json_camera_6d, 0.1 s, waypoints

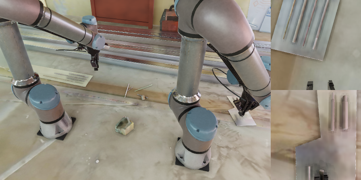R 546 118 1026, 1 76 65, 100 -3 2, 6. L -247 -144 1273, 1 76 65, 3 -65 76, 24. Camera 795, 0 -76 -65
{"right": {"position": [0.546, 0.118, 1.026], "rotation": [-0.033, -0.652, 0.758, 0.999, -0.027, 0.020], "gripper": 0.006}, "left": {"position": [-0.247, -0.144, 1.273], "rotation": [-1.000, -0.012, 0.026, 0.028, -0.650, 0.759], "gripper": 0.024}}

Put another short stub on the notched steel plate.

{"right": {"position": [0.546, 0.118, 1.026], "rotation": [-0.033, -0.652, 0.758, 0.999, -0.026, 0.021], "gripper": 0.000}, "left": {"position": [-0.135, -0.134, 1.268], "rotation": [-0.994, 0.076, -0.077, -0.108, -0.646, 0.756], "gripper": 0.024}}
